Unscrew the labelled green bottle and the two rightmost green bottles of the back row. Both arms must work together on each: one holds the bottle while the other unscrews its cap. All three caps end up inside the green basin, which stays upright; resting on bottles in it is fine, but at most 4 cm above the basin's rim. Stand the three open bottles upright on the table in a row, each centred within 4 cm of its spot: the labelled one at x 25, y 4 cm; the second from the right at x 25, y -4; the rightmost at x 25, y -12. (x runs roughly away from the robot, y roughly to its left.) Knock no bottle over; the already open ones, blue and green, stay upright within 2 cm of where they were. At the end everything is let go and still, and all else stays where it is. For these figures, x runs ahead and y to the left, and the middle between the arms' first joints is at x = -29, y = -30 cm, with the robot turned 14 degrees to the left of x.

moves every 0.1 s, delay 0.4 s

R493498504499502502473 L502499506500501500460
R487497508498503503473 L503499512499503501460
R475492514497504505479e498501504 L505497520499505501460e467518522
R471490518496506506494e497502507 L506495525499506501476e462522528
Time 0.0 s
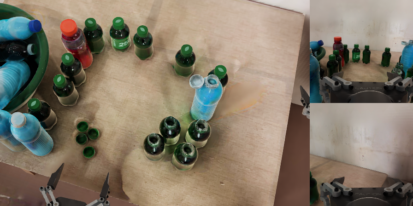C567 R599701350484526595599498517101e576697199 L465699299524525594597496476101e434648146

R465489518497506506500 L509495526499508501488
R465488519497506507500 L507495526499507501500
R466489519497506508500e486504518 L505496527499507502500
R468486520497507507500e506501515 L506496527499507502500
R476493512498504504500 L503497519499504501500
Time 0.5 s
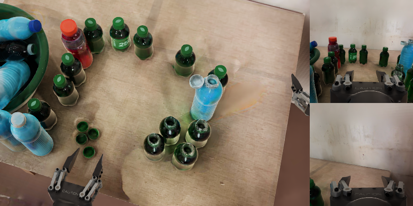C567 R591699355490531595599507508075e573697202 L467699307531527591595497469053e425655154

R474492512498502503500e538494508 L504498518499504501500
R472494514496504505500e546492515 L506499522498506502500
R466492517496502503500 L506497527499507502500
R474493513 L503498519499504501500
R475495512497501501500e514496523 L503499519499504501500
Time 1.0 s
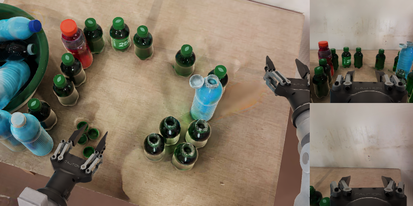C567 R576695363497536593598519496075e571699209 L469697319540530587591497459051e417667168

R471498513495502502500e518494530 L506499522498506501500
R464492517496500502500 L506498527498507502500
R476495512 L504500518499504502500
R475497511497498500500e510493526 L503501518498504502500e482499533
R471500512495497499500e518488533 L505502522496505503500e477497542
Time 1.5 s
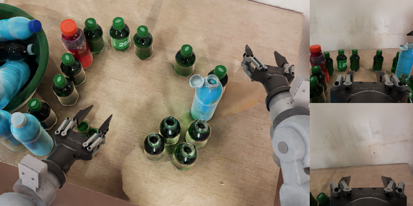C567 R563693369499543590597524489075e583696219 L472695330548533582587498450051e410675183

R466494516496496498500 L503499529497506504500
R477496511497497498500 L503502518498504502500
R475499509496495497500e516485528 L502503519497503503500
R471500510495492495500e525478536 L504504523495505504500e481489544
R467497513496491494500 L503500530496506504500e478483553
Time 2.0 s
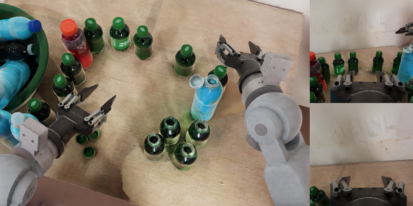C567 R548691374497549587597524490075e588693235 L474694342554538575582499442051e402677202

R480498509497494496500 L499505518497503504500
R478501506497493496500e514479526 L501505518496503504500
R472502507496491494500e518472533 L503505524494504505500e490484544
R467500509496489493500 L500502531495504506500e487476551
R467501507498490494500 L498508527494503507500
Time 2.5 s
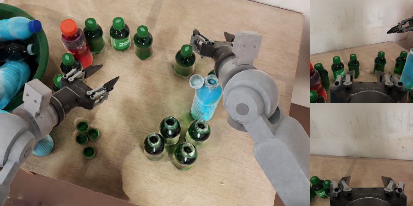C567 R533691379490555583598517500075e593685251 L476694354558544569577500436051e394674223

R467505503498490494500 L500509525493503507500
R463507500497490495500e502475528 L498508527493503507500e487452551
R476502502499493496500e504477522 L495507519495501505500e492465534
R477504499500495497500 L494509517495501506500
R472509494500494497500 L499509518494502507500
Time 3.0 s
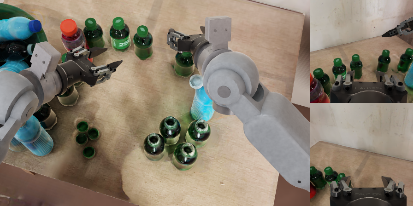C567 R518692380483561577598509515075e596674265 L478695366558555560572499431051e390665243

R463510492500493497500e493488516 L497505525494502507500
R476506495500495498500e501482516 L495508516495501506500
R479506494501496498500 L496509515495500506500e507468527
R475510490502496499500 L498509517494501507500
R466514485502496500500 L497506523494501507500
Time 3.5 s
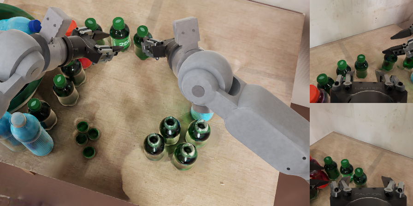C567 R502695378477564573596503527075e594668273 L478697376555566551569499427051e387646263

R477511488e498488511 L496507515496500505500
R478513489501498499500e499484514 L496508515496500506500
R479512492503497498500 L497509516494501507500e523465529
R470519486502496499500 L498504522494501508500
R480514489 L494505516496500506500
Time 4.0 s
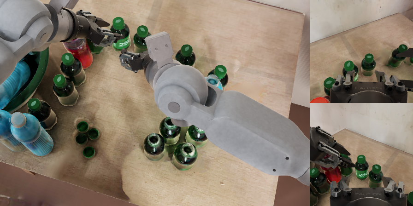C567 R489700373472562573594502534075e591665278 L478699385549576543567499426051e392629279

R484517492e493496507 L495506513496500505500
R487517497501499500500e494494507 L496506513496500505500e524479518
R487518496 L498503514497500505500
R490515498 L496503512497500504500
R491513497 L496504509497500503500
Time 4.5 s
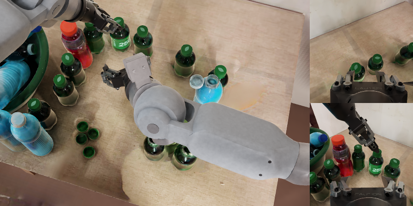C567 R478707367470561574593500538075e587664281 L477702393542584535566499425051e402617291

R493510497501499500500 L497501509498500503500e518485509
R496509499 L497501507e516484508
R497509499e498497503 L497500506500500503500
R498508500e498497503 L497502504499500502500
R497507501 L500501504498500502500
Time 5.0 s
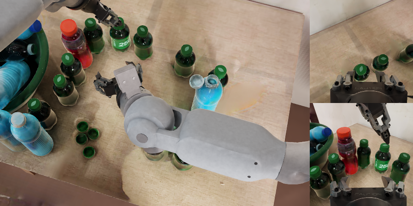C567 R473714366469560574592499539075e584663282 L477704398537588529566498425051e412611298

R497507501 L498501505e517487507
R498506500 L499501504e516484505
R499503500 L497501503
L498501501
hold
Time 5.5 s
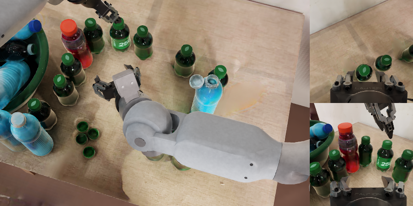C567 R472717366469559574592499539075e583663283 L476705400534590527566498425051e418606301

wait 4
L502506500
L504512501
L504516501
L503513502e514499505
L502510502e514495505
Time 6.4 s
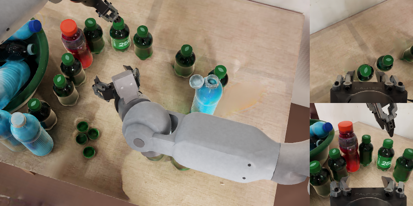C567 R472718366469559574592499540075e582664283 L476705401533590527566499425051e421603302

L499508502
L499508502
L500506501
L501506500e510497503
L501506501e512496503
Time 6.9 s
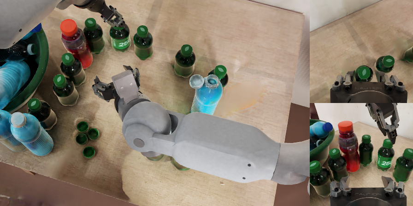C567 R472719366469559574592499540075e582664283 L478711401534590527566498424051e426604304

L499505501
L498503501500500501460
L500502500500500500460
L500502499500500500460
L499502499500500500471e505497501
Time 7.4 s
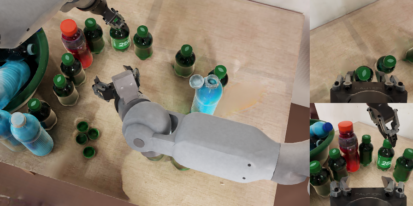C567 R472719366469559574592499540075e582664283 L479714402534590527566498425051e429603305

L499502499499500500471e505497501
L499502498499501501471
L499502499
L499502499
L499502499
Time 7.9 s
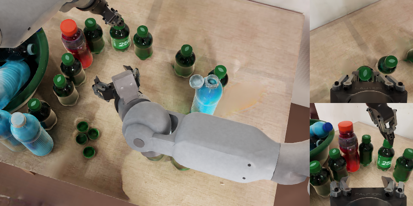C567 R472719366469559574592499540075e582664283 L479714402534590528566498425030e430603306

L499502499
L499502499
L499502499
L500502499
L500502498
L499501498
L499497497500502500490
L499493497500504500490
L497490492500510500490
L496488490501515500490
L493492486501517500490
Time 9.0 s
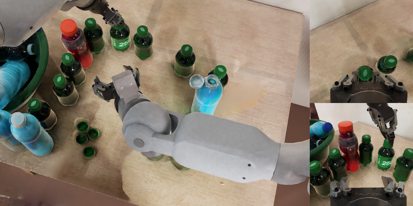C567 R472719366469559574592499540075e582664283 L479714402534590527565498424030e431602306

L493495484500517500490
L492496483500518500490
L491495485501518500490
L488496486501517500490
L488497485500518500490
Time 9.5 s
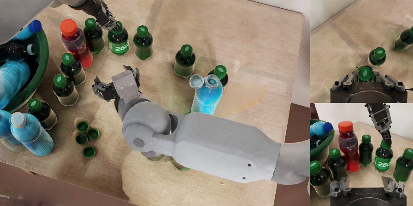C567 R472719366469559574592499540075e582664283 L478711395539590518545498411030e429599305

R499502502 L488498485500518500490
R498504503 L489499487501517499490
R497509508 L490501485500518499490
R497513511 L489502485500518500490
R497515513 L491503488501516500490
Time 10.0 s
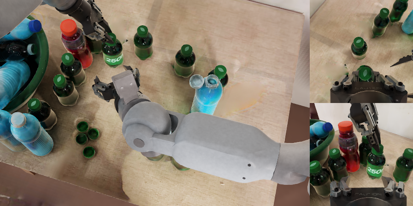C567 R472719366469559574592499540075e582664283 L474710385542591504512498401030e428598304

R497516514 L495505489501514500490
R497515513 L497507493500508500490
R499513511 L500506498e497508500
R499511509 L500504501e496507500
R499506505 L501502501
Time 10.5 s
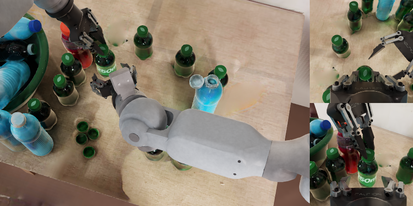C567 R469723370468559574592499540075e578664284 L470712377542590490481499402030e428600304

R500505504
R499505505
R499506505
R499506505
R499505505
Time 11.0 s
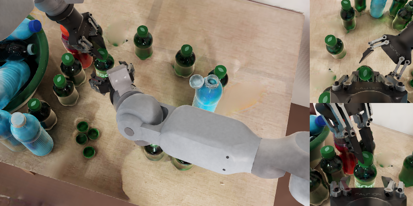C567 R468728374469559574592499540075e574665284 L469714376541590488476498403030e428602305

R499505504
R500503502500500500460
R500502501500500500460
R501501500500500500460
R502501500500500499460
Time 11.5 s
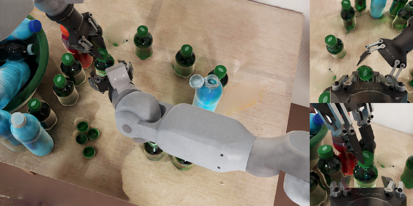C567 R466730377469559574592499540075e572665285 L469714376541590488476498403030e427602305

R502501500500500499460
R502501500500500500460
hold
hold
hold
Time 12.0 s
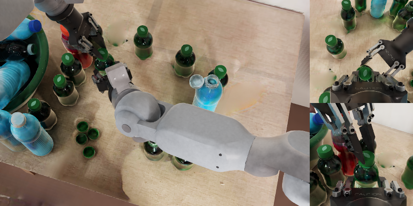C567 R466731377468559574592499540052e571665285 L469714376541590488476499403030e427602305

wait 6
L499501500500497500490
L499501500500494500490
L499501500500487500490
L499501500500482500490
L499501499500480500490
L499501498500480500490
L499501498500480500490
L499501498499480501490
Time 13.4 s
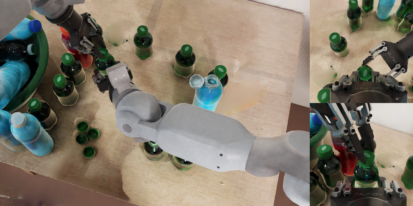C567 R466731377468559574592499540052e571665285 L470714376543590494489499401030e424600303

L499501498499480501490e479499489
L499501498500481500490e477502489
L499500498500480499490
L499500498500480500490
L499500497500480500490
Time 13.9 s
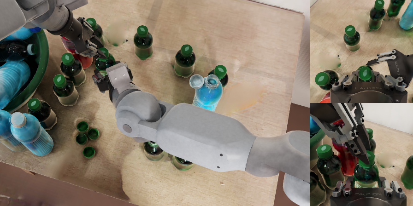C567 R466731377468559574592499540052e571665285 L470714377542590510526499404030e416594298

L499500497499481500490
L499499497499481500490
L500498498499480500490
L500497498499480500490e502491499
L500497498500481500490e506488501
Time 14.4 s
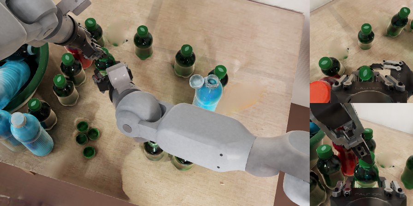C567 R466731377468559574592499540052e571665285 L469714378535590525559499420030e408595293

L500496498500481501490
L501495498500481500490
L501494499500481500490
L502495499500481499490
L502489500500484499490e507491502
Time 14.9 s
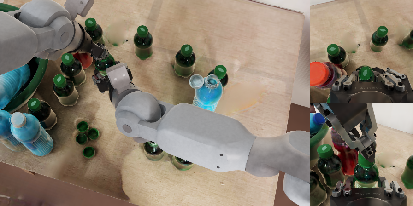C567 R466731377468559574592499540052e571665285 L468714377524590536585499447030e407593292

L502484499500487500490e507488501
L502482500500494500490
L504482502
L503488502
L502494502
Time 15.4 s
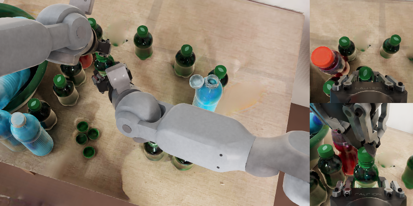C567 R466731377468559574592499540052e571665285 L467711377511590541597499477030e409592293

L502497501
L502496502
L501496502
L501497502
L502497502
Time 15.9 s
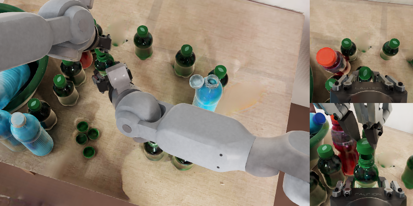C567 R466731377468559574592499540052e571665285 L468706377509591541598499480030e409589292

L502496502
L502496502
L502496502
L502497502
L502497502
L501497502
L501497502
R499500500499500499524 L498496500500502500490
R499500500499500500524 L494495498499505500490
R499499500500500500521 L485495493497510500490
R493495498501499501507 L477495489496514501490
R492493496 L473494489496516502490e490483486
R492491495 L474493490495517502490e496480489
R493488491 L472494493495518503490
R494485488 L473495495496517503490
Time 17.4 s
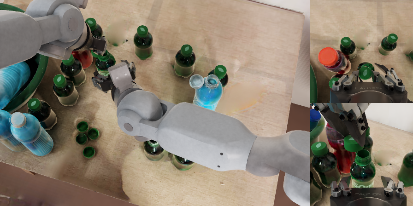C567 R469732378470560574592498539074e572665285 L464705374514592537595499469030e406588289

R494483486 L473495497496517503490e506484497
R494482486 L475495498496517503490e514480501
R494482486 L474495501497518505490
R494482485 L475496501497518505490
R494482485 L477496504498517504490
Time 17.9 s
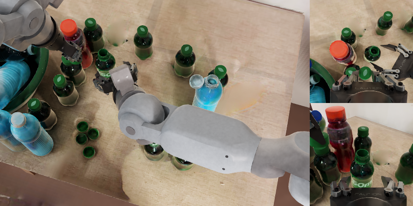C567 R470730375471560574592497539074e574665284 L452703368520595523580498440030e403582285

R495483485 L477496505498517504490e523488509
R497483485500500502500 L477497505498518505490e525490510
R498484485 L476496507499518507490
R498485486500501502500 L478497508499517506490
R502487487500503502500 L479498507498518505490
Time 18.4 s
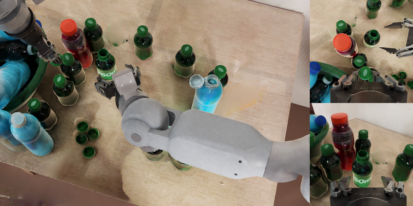C567 R473724370471560574592497539074e580664283 L442703366519598510556497417030e409577287

R503489487499504502500 L479498508499518505490
R504491488499505502500 L478498508499518506490
R505492490500505502500 L479501507499518506490
R505494490500506502500 L479503508500518506490e502508505
R507496492499506502500 L478512507501518506490e501511506
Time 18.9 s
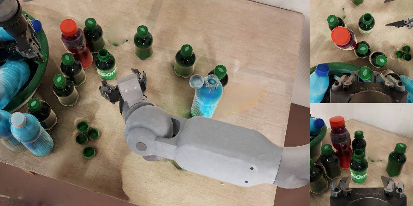C567 R478720364475561575594497533074e584665281 L431702368512599501526498403030e418576292

R506495492499506502500 L481519507501518505490
R505495494500506502500 L486529503500511505490
R501495493500504502500 L493533503500504503490
R499495494500503502500 L497532501
R496494496 L498520502501501501490
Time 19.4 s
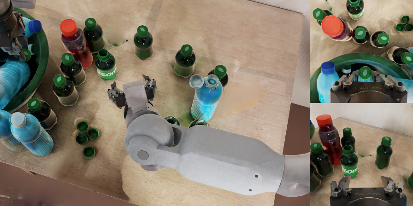C567 R485720361485562577598497522074e585668278 L421706370501600498492498400030e420581295

R495494497500501502500 L500515503
R495494498 L501516503e498514503
R494494498 L500517501500500501490e497516503
R493494498 L500512502
R493494498500500502500 L499508503
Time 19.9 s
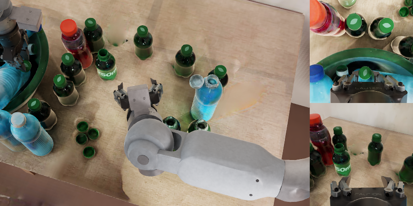C567 R489721360491563577599497514074e585670277 L418721371497600499485498401030e422590300

R493494498 L499507502
R492494498 L499503502
R491494498 L498504501
R491494498 L498505500
R491494499 L498507500
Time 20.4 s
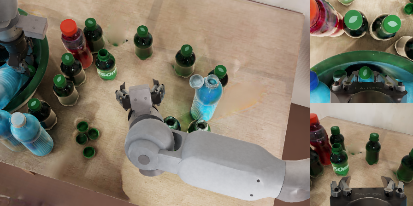C567 R491721359492563577599497512074e585670276 L418728371496600499485498401030e422595301

R491494499 L498507500499500501490
R491494498 L498505500499500502514
R492494499 L497502499500500501511
R492494499 L497500499500500501509
R492494499 L498499500
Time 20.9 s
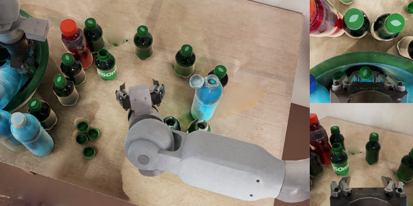C567 R490721359493563577599497512074e585670276 L418731371496600499485498401030e422597302

R492494499 L499498501
R492494499 L499498501
R493495499
R495496499
R497498500
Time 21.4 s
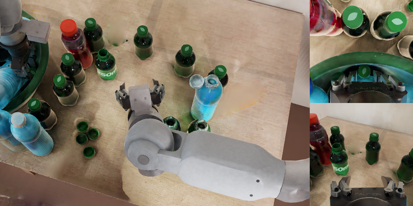C567 R490721359492563577599497512074e585670276 L418732371495600499485498401039e423598302

R498499500
hold
hold
hold
hold
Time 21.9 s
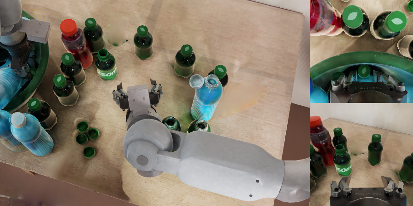C567 R489719359491563577599498513074e585670276 L417732371495600498485498401039e423598302

L500492500
L501485500
L502468500500500498500
L501456497
L502447499500500498511
L506447496499500497511e484471482
L522459493499499495508e486478484
L540470492499498493500
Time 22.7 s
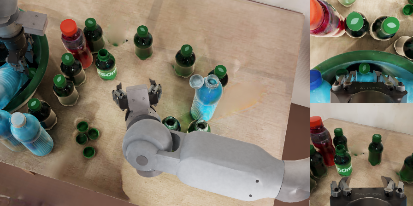C567 R488719359491563577599499513074e584670277 L418722371496600498485498401039e422592300

L547487489498498493500
L542496491499498494500
L539502490499499494500
L526500495500500496500e497501499
L526500497500499497500e498504501
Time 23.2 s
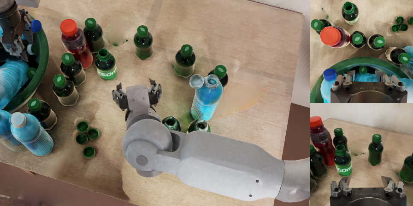C567 R488719359491563577599499513074e584670277 L428701370503600497487498401049e417579293

L532502497499498496500
L540503495499499494500
L526502498500499496500
L525503499499499497500
L532504500499499496500
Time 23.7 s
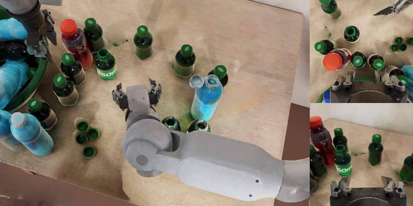C567 R488719359491563577599499513074e584670277 L443700368510599497490498401049e418578293

L541503500500499495500e505509506
L525501501500499497500e500507503
L525502501499499496500
L530503504500498496500
L540504504500498495500
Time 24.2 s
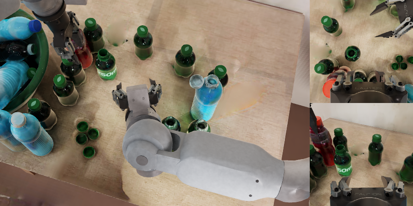C567 R488719359491563577599499513074e584670277 L458701368516599497492498400049e421580296

L526502502500499497500
L523503503500499497500
L531503505500498496500
L540504505499499495500
L525502504500499496500e504512505
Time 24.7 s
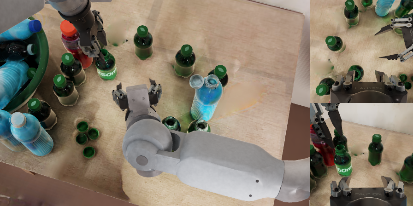C567 R488719359491563577599499513074e584670277 L473702369523597497494498400049e425584299

L523502505500499497500e503512505
L529503506500498496500
L539504505500499495500
L525502504500499497500
L524502504500498497500
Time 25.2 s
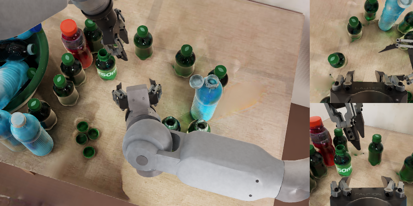C567 R488719359491563577599499513074e584670277 L486704372528596497496498400049e429588302

L531502506500498496500
L539504504500499495500
L524502504500499496500e505514504
L519501504500498497500e503515503
L520501505500498497500
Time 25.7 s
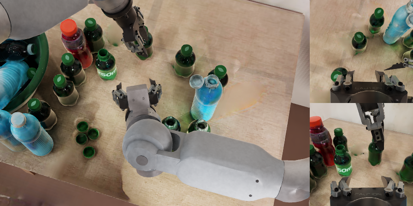C567 R488719359491563577599499513074e584670277 L500705375534594498498498400049e434593305

L523502504500499497500
L520502503
L515501503500499498500
L513500502e502509502
L510501502500499498500e500509501
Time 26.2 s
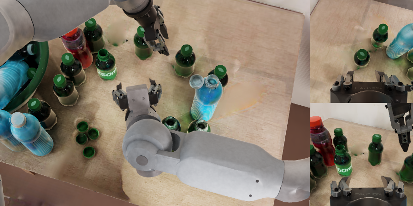C567 R488719359491563577599499513074e584670277 L512706377539592499500499400049e439599307

L509501501
L508500502
L510500501500499498500
L510501500
L505501500
